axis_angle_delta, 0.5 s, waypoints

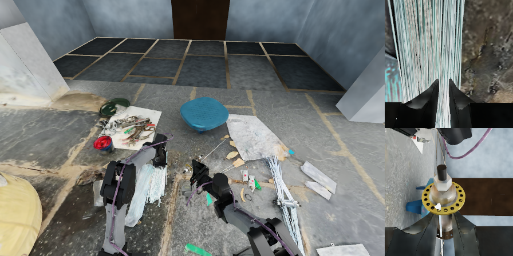R 363 -43 219, 64 76 -5, 5 2 100, 17. L 450 150 30, 32 1 -95, 9 -100 2, 12. Camera -44 -53 876, 70 2 -71, 3 -100 0

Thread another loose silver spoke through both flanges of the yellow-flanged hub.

right position: 0.0 0.0 -0.1; rotation: 0.85 0.31 -0.42 0.3; gripper: 0.0
left position: 0.0 0.0 -1.3; rotation: 0.70 0.25 0.67 0.5; gripper: 1.2
